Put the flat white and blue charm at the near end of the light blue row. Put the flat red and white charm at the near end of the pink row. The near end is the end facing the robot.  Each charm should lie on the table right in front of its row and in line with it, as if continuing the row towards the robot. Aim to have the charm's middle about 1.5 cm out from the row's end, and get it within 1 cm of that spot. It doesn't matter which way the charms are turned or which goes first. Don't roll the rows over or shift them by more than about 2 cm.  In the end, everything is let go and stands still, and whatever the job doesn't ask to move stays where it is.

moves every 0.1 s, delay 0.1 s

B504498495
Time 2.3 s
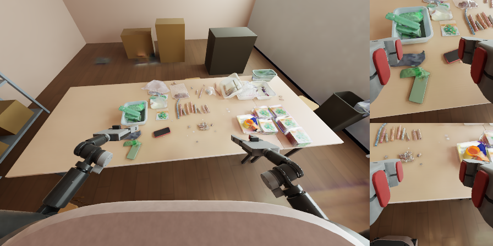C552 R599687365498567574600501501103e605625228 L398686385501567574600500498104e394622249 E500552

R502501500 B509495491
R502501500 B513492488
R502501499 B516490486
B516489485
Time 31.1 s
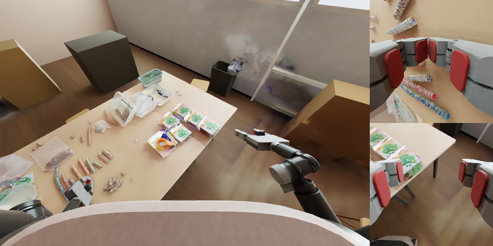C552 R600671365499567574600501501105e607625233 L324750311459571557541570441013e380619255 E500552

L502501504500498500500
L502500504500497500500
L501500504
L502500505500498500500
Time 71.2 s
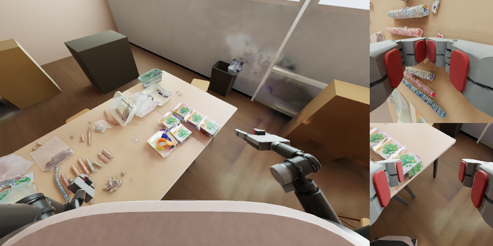C552 R600670365499567574600501500105e607625233 L318749313447572545554570453013e382617259 E500552

L498500505500495500500
L499501504500496500500
L498501504500496500500
L498501503500496500500
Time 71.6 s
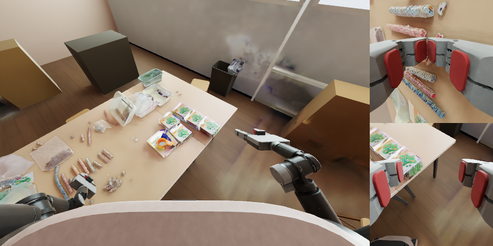C552 R600670365499567574600501500105e607625233 L317749315444572542557570457012e383618259 E500552

L499501503
L499501503500498500500
L499501503500497500500
L499501503501497500500
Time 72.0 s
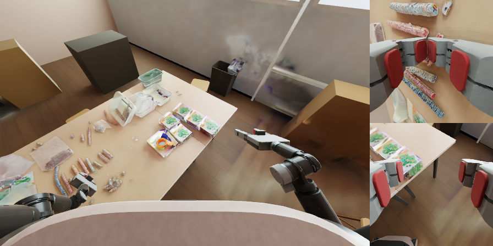C552 R600670365499567574600501500105e607625233 L316749316442572539559570459013e384618260 E500552

L499501503500498501500
L499501503500497500500
L499501503500497500500
L498500503500497500500
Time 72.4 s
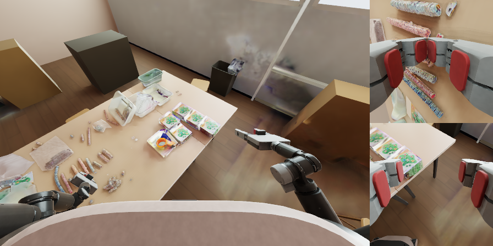C552 R600670365499567574600501500105e607625233 L315748316441572537560570462012e386618262 E500552

L499501503500497500500
L499501503500497500500
L499501503e499503500
L500500502
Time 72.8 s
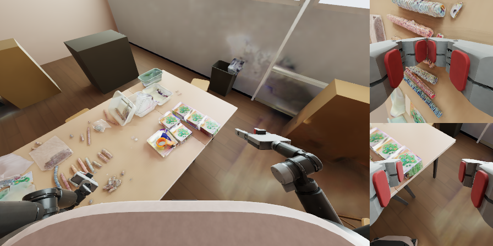C552 R600669365499567574600501500105e607625234 L315747317439572534562570464013e387617263 E500552

L500501501
hold
hold
hold
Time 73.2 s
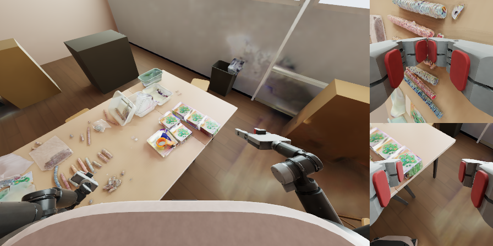C552 R600669365499567574600501500105e607625234 L314747318439572534562570464013e386617263 E500552

hold
hold
hold
hold
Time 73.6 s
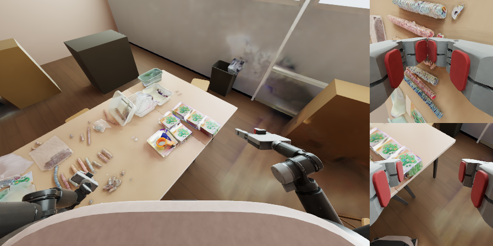C552 R600669365499567574600501500105e607625234 L314747318439572534562570464013e386617263 E500552

hold
hold
hold
L500500501
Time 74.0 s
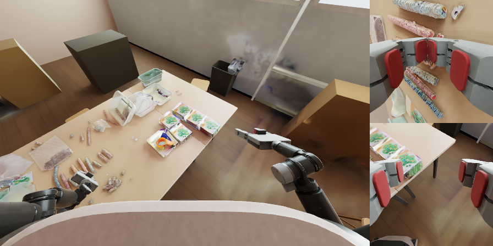C552 R600669365499567574600501500105e607625234 L314747318439572534562570464013e387617263 E500552

L499499501
L498498502
L498498502
L498497501
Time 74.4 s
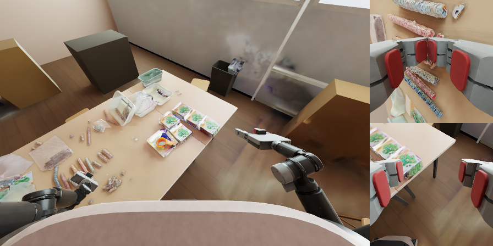C552 R600669365499567574600501500105e607624234 L314747317439572534562570464013e386617263 E500552

L499497501
L500495501
L500493501e497494498
L500488501
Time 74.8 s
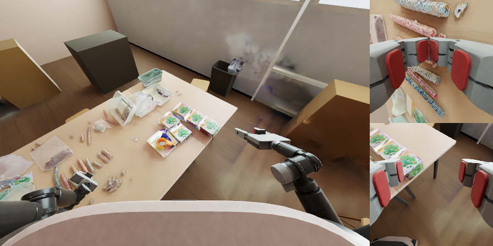C552 R600669366499567574600501501105e607624233 L315747318440572534562569464013e386617263 E500552

L502486500
L500488500
R500502499 L500489499
R500503500 L501487496
